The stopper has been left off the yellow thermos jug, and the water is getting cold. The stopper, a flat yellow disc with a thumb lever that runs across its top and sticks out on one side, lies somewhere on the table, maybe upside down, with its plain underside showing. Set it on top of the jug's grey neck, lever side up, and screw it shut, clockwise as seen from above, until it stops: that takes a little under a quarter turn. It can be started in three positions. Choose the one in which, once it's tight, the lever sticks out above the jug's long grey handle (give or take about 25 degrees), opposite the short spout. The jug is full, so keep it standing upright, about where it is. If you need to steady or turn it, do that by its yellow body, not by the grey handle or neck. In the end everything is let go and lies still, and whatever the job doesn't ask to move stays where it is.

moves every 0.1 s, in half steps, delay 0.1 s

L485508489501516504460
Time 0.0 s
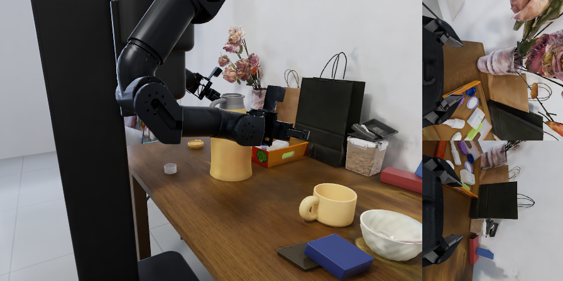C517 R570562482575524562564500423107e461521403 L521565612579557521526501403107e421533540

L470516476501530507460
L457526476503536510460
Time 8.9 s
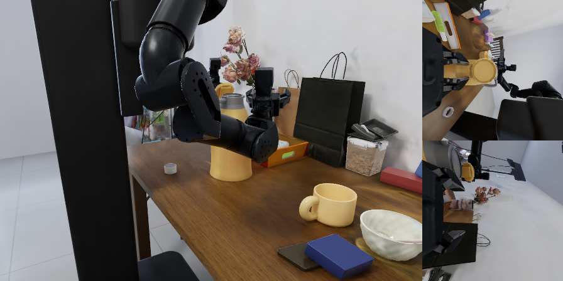C517 R545528489523472593597497475093e479515384 L510544537521522405402503479033e416515579

R488480502509488498500 L516468463486498501490
R484472503510484497500 L524460454480496501490
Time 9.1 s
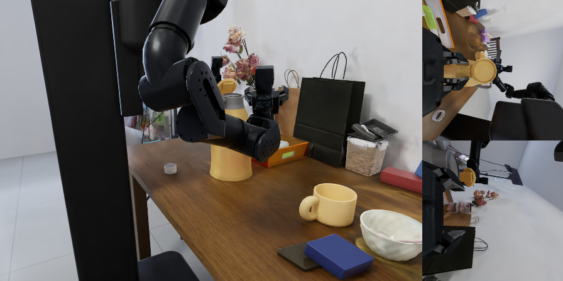C517 R543526489518469593598496480093e481515384 L512541534522517404402502478033e416516578

R483470504510482497500 L525452443477498501490
R491480502507488499500 L516468463486498501490
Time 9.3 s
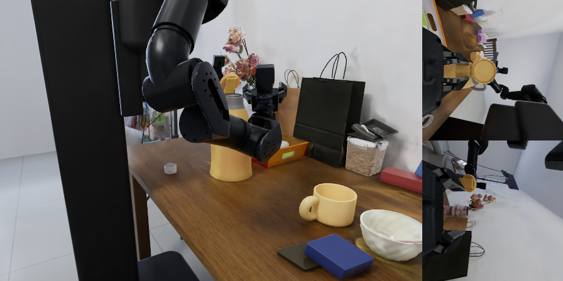C517 R541523490512466593599495486093e482515384 L514537529523510403403499476033e417517576

R490480503507488499500 L518466465487498500490
R485476504510484497500 L523458455480498501490
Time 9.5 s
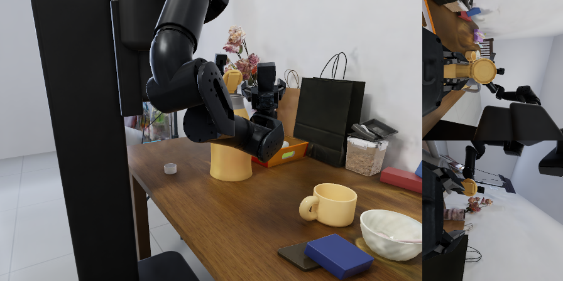C517 R539521490506463593599494491093e484515384 L516534525524506403403497476033e418519574

R483470504512482495500 L525450443477500501490
R493480504506488498500 L516468463486500501490
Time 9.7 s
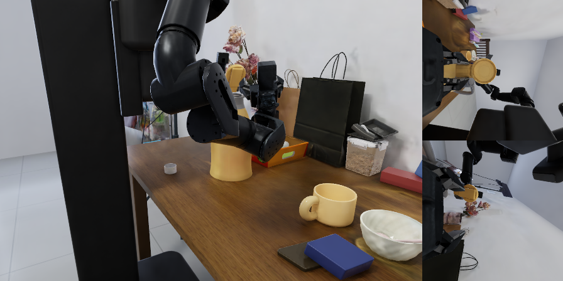C517 R537518491499459591600492497093e486516384 L519530520525499403403495475033e420520573

R493482504504488499500 L515468467487500500490
R490480503507486499500 L518466465486500501490
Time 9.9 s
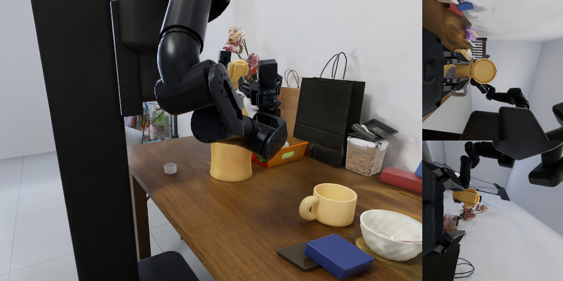C517 R535516491494457590599490501093e488516385 L520526517525494403403493475033e421522571

R490480503507488499500 L517462460484500500490
R494484502504490499500 L514470470487500500490
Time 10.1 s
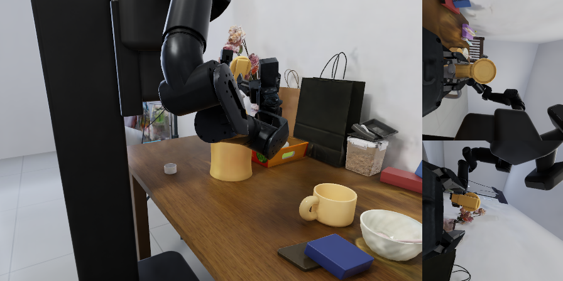C517 R534514492489455589599488506093e490516385 L522523513525490404403491476033e422523569

R497486500503492500500 L511476475490500500490
R502490499 L507484484494500499490
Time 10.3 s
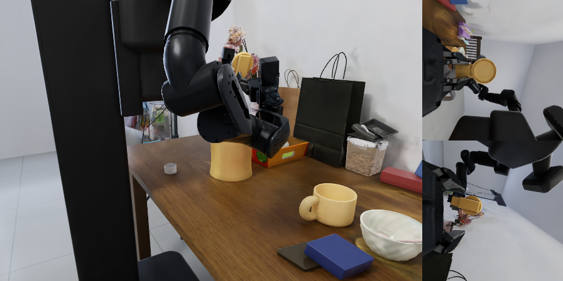C517 R532513492485454588599487510093e491517385 L523521510526486404403490476033e424524568

R500494500503496503500 L505486488494500499490
R500494500503496503500 L505488488
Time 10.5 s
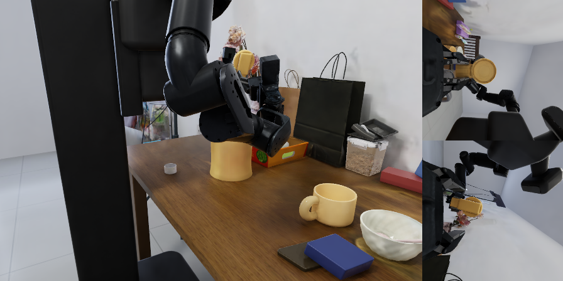C517 R532512492483453587598486511093e492517385 L524519509526484405403490476033e424525567

R503494500501496502500 L505488488494502499490
R502494499 L504486489
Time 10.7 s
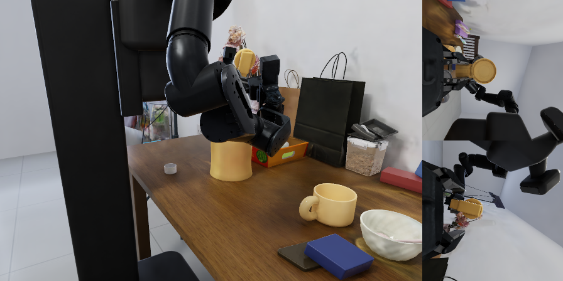C517 R531511492481453586598485513093e492517386 L525518508525483405403489476033e425525566

R502494499500496503500 L505488491496500501490
R502496499501496504500 L505488491496500501490
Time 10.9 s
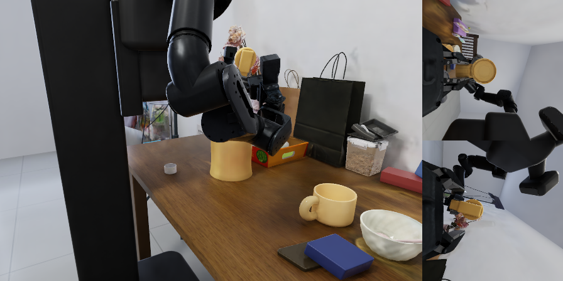C517 R531510492480452586598485514093e493517386 L525517507525481405403489477033e426526566

R503498500 L504490489
R506500501 L503494495e503506487
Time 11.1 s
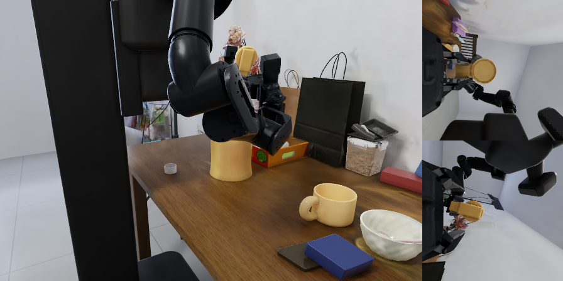C517 R530510492479452585598485516093e493517386 L526516506525480405403488477033e426526565

R507500499 L502496499e501506489
R507500499
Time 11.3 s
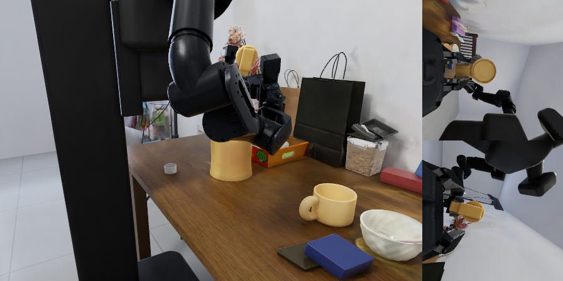C517 R530510493478452585597485516093e493517386 L526516505525480405403488477033e427526564

R507500499
R507500499
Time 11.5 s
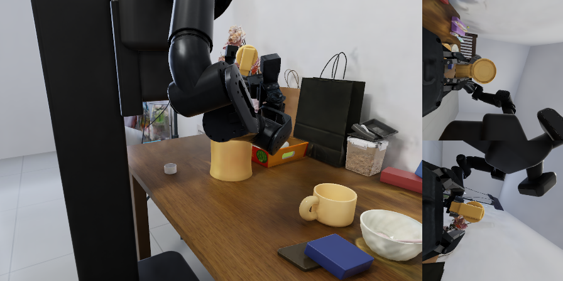C517 R530510493479452585598485516093e494517386 L526516505525480405403488477033e427527564

R504500499
hold
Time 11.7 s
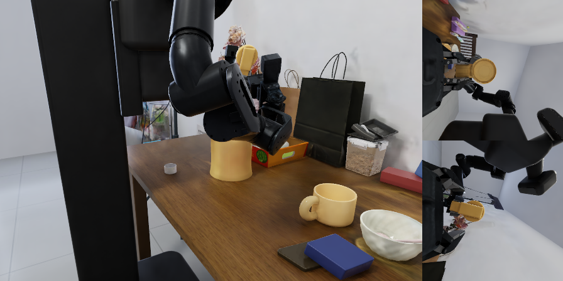C517 R531510493479452585598486516093e494517385 L526516505525480405403488477033e427527564

hold
hold
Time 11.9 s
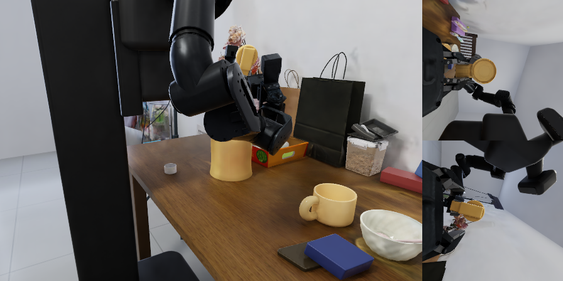C517 R531510492480452585598486516093e494516385 L526516505525480405403488477033e426527564

hold
R492478525502500499500
R484456550
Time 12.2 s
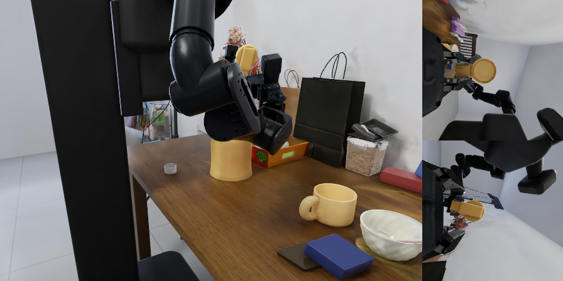C517 R531509493480452585598487515093e494517385 L526516505525480405403488477033e426527564

R484458544
R489474527
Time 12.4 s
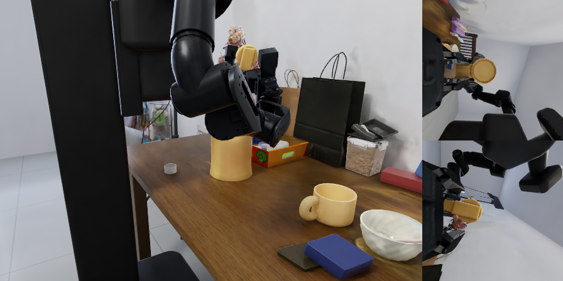C517 R529505498480452585598486515093e495518386 L526516505525480405403488477033e426527564

R495486519
R496488517
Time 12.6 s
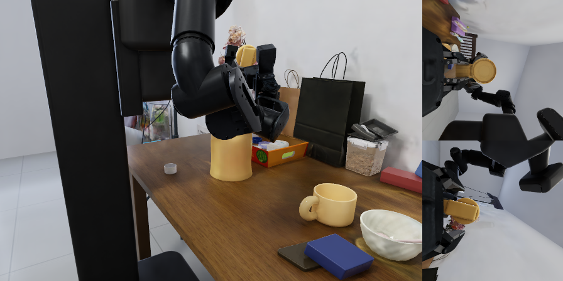C517 R528503501480451585598486516093e495518387 L526516505525480405403488477033e426527564

R496490514
R496492514
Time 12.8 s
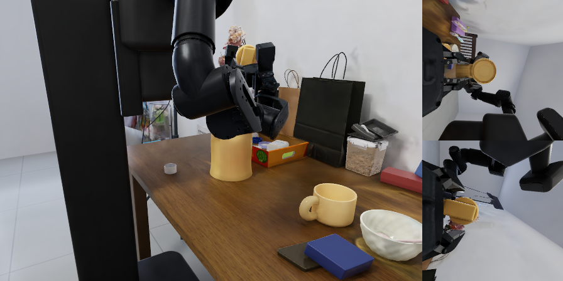C517 R528502502480451585598486516093e495519388 L526516505525480405403488477033e426527564

R497492513
R497492513
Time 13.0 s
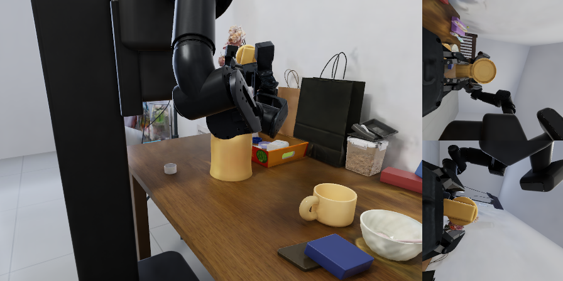C517 R528501504479451585598486516093e495519389 L526516505525480405403488477033e426527564

R496494508
R498496504
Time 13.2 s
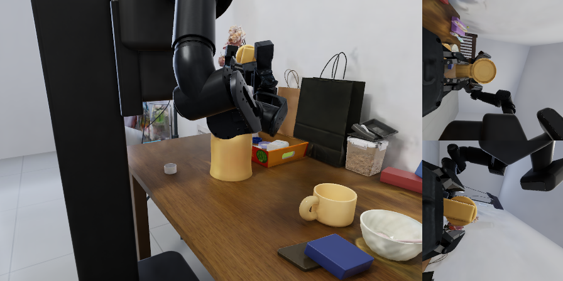C517 R527501505479451585598486516093e495520389 L526516505525480405403488477033e426527564

hold
hold
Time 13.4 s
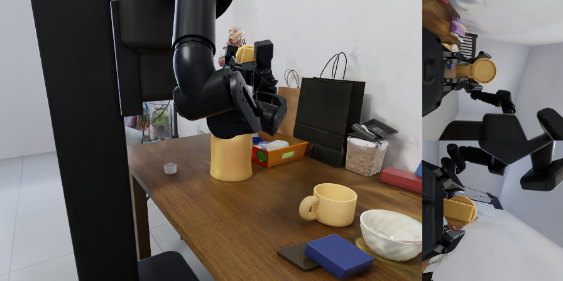C517 R527501505479451585598486516093e495520390 L526516505525480405403488477033e426527564

hold
R500500500502500499460
R498500501502500499460
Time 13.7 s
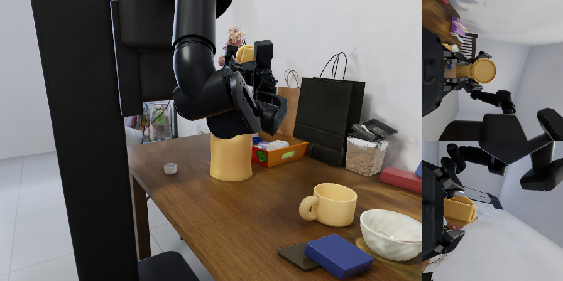C517 R527500505479451585598486516089e495520390 L526516505525480405403488477033e426527564

R500500500502500499460
R498500501500500500460
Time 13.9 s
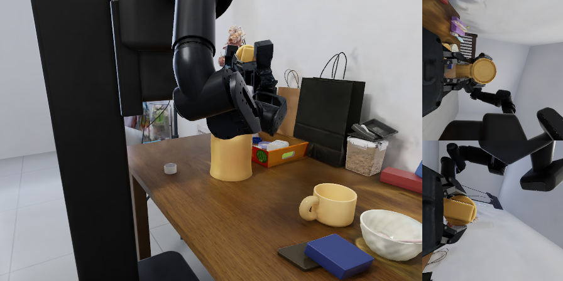C517 R527500505479451585598485515074e495520390 L526516505525480405403488477033e426527564

R498500501500500500460
R500500500500500500460
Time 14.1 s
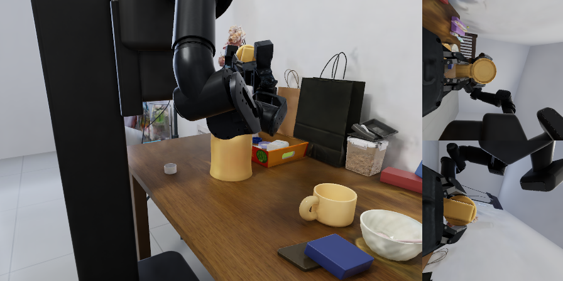C517 R527500505479451585598485515074e495520390 L526516505525480405403489477033e426527564

R499500498 L502500499497500500526
R499502498 L500500497497500500526
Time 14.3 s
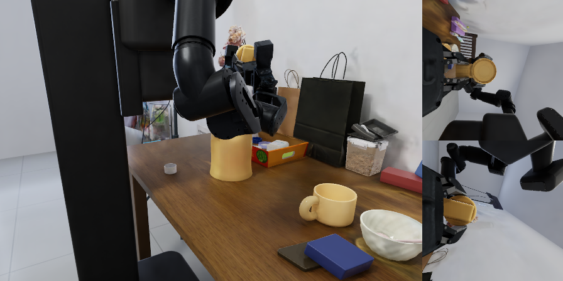C517 R527500505479451585598485515074e495520390 L526516505525480405403489477034e427527564

L493506526498500501523
L485514557500500500507
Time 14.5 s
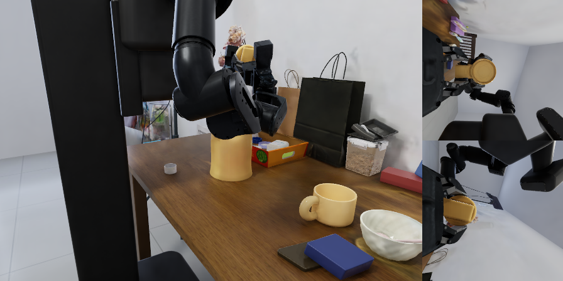C517 R527500505479451585598485515074e495520390 L526515505525479405403488477054e426527564

L483518576
L490512547
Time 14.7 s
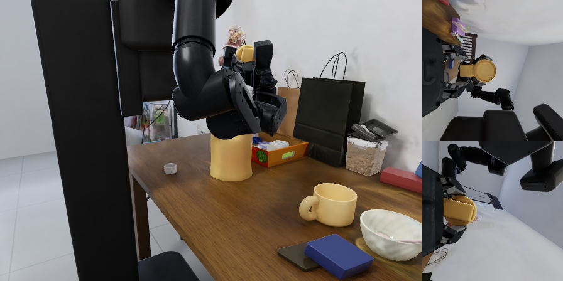C517 R527501505479451585598485515074e495520390 L524517512524479405403489478058e425526565

R502516480485498497490 L493508532
R504530463469496494490 L487504529
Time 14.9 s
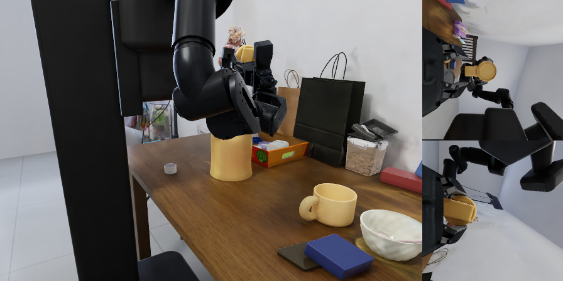C517 R527501504479452585598485516074e496519388 L523518516525479405403488477058e423525567

R506534457461496491490 L487506534
R501532460463496489490 L488506533
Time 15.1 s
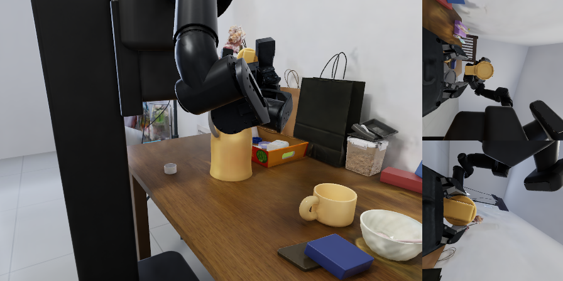C517 R528504501477463590597485519074e498513382 L522518519525479405403488477058e422524568

R499528464463494486490 L489504530
R497526468463494486490 L490504529
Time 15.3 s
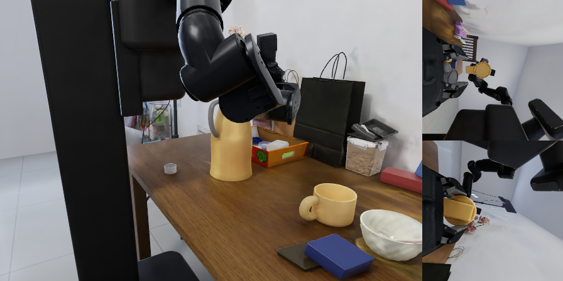C517 R528507497474476594596484522074e501505375 L520519521525479405403488477058e421523569

R497522474463492484490 L490502526
R495522478463492484490 L489502525
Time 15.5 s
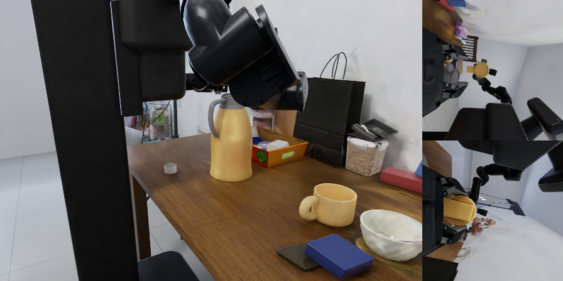C517 R528510494472489595595482526074e505497370 L520519524525479405403488477058e420523569

R496518483465492482490 L489502522
R494518484466492484490 L491504520
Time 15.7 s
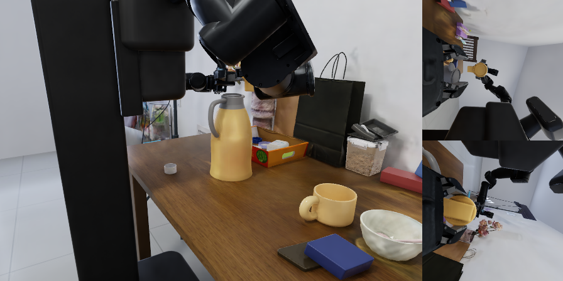C517 R528512493469503595593480531074e509489367 L519519526525479405403488477058e420522570

R494514487466490484490 L491502520
R494514489468490483490 L491502520
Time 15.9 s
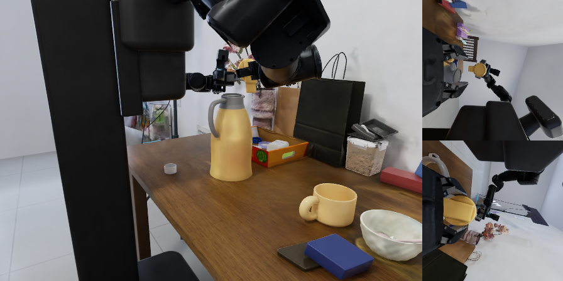C517 R528513491467516593591479536074e512483365 L518519528525479405403488477058e419522571

R494510492469488481490 L491502520
R495510494469488481490 L492502519
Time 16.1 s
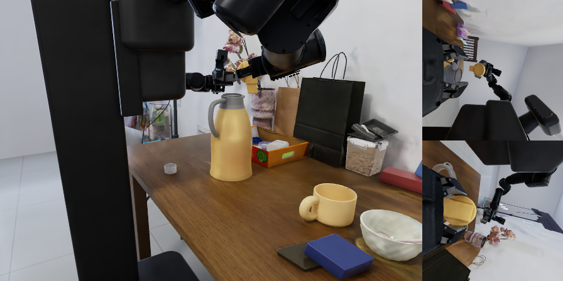C517 R527515490465529589588478542074e514479364 L517519529525479405403488477058e418521571

R496506495468488480490 L492502519
R496506498468486480490 L493502516e493502495
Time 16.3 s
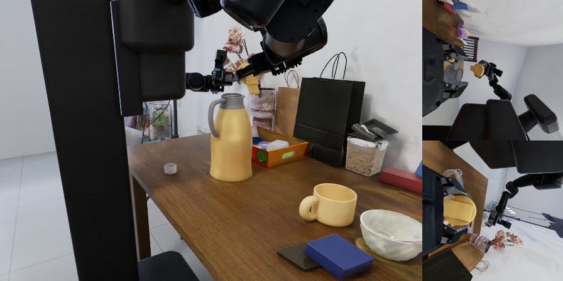C517 R527517489464541584585478548074e517476365 L516519531525479405403488477058e418521571

R496504501471484480490 L493502516e493502495
R496506501471484480490 L493502516
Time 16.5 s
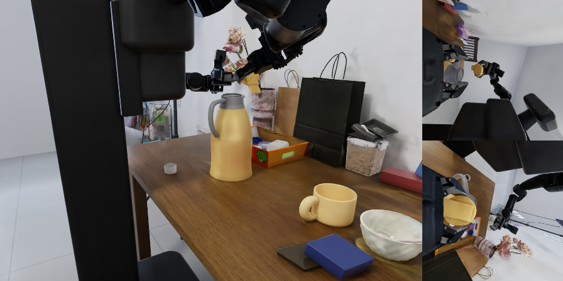C517 R526518489463553576582479554074e522472366 L515519532525479405403488477058e417521571

R496506501471484480490 L493502516
R497506503471482480490 L493500516
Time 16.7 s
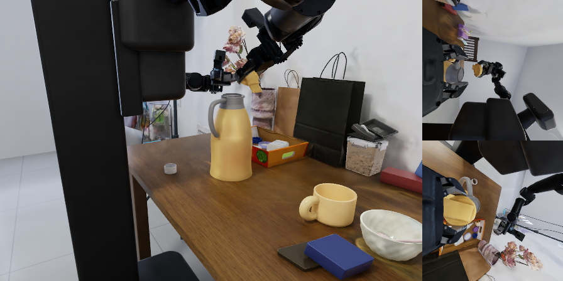C517 R526519489463563568578480560074e529467369 L515520534525479405403488477058e417521571

R497508503469482481490 L493500516
R498510501469482481490 L493502516
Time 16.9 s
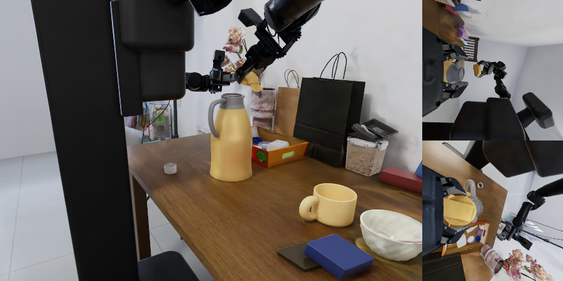C517 R525520489463572559573483566074e537460374 L514520535525479405403488477058e416520572

R498512501469480481490 L493502516
R500512503469480481490 L493502516
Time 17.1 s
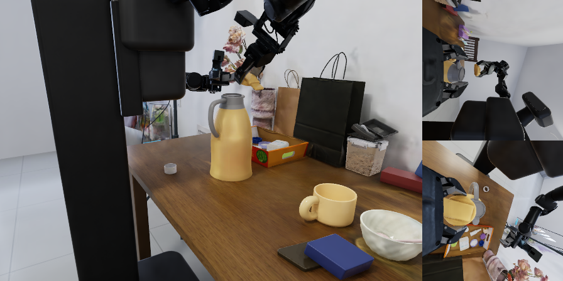C517 R525521489464580549568487572074e545450382 L513520536525479405403488477058e416520572

R501508502480488488490 L495500512
R501508502481488490490 L493500511
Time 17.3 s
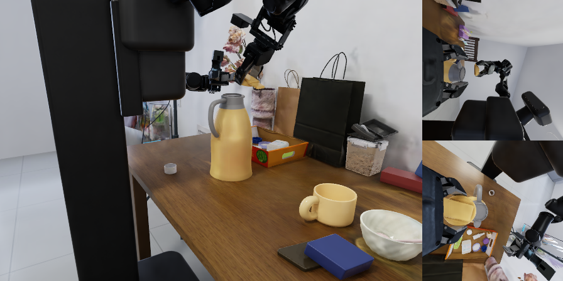C517 R525522489466586539563491577074e550442390 L513520538525479405403488477058e416520572

R500512500475486489490 L493500514
R500508503481488490490 L496502511
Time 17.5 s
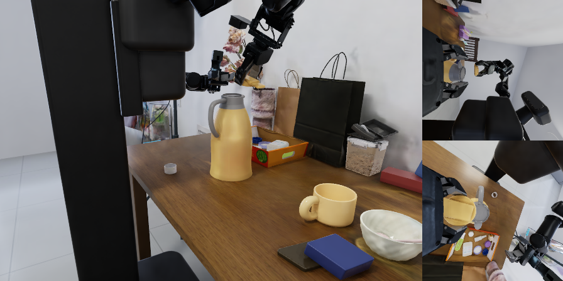C517 R525523489467589531560494580074e553438396 L512520538525479405403488477058e415519573

R500506503486492493490 L498502510e497490513
R501508502488492495490 L496500508e496488514
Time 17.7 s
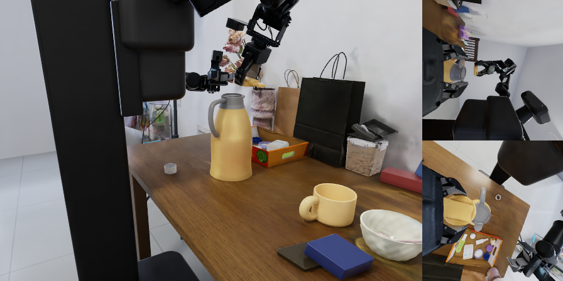C517 R524524489469592524557498582074e555433403 L512520539525479406403488477058e415519573

R501504502492494496490 L497502505
hold
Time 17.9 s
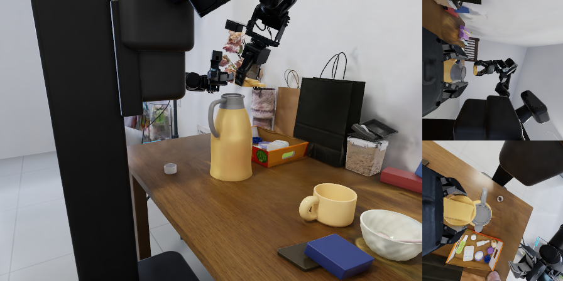C517 R525525489469593520555500584074e556432406 L512520540525479405403488477058e415518574

hold
hold
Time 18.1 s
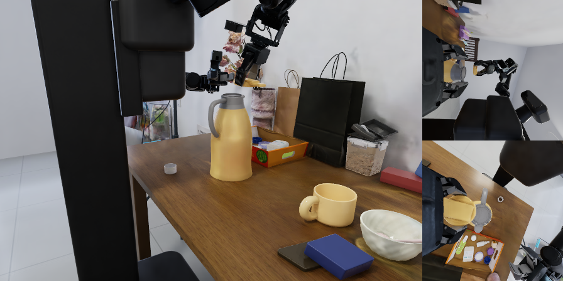C517 R525525489470593519554500584074e556431408 L512520540525479405403488477058e415518574

R487510516501500502490
R473522533505498506490
R465528539505496509490
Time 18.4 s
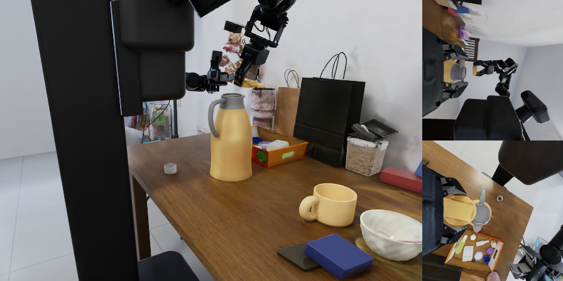C517 R523526491469593521555499584074e557431410 L512520540525479405403488477058e415518575

R468526534502498509490
R478518523
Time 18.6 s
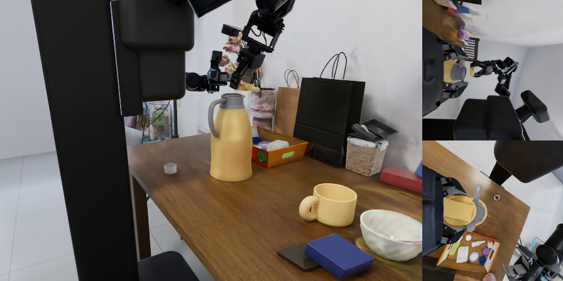C517 R520529495466591522554500584074e559433415 L512520540525479405403488477058e415518575

R485518513504500505490
R486520509504500505490
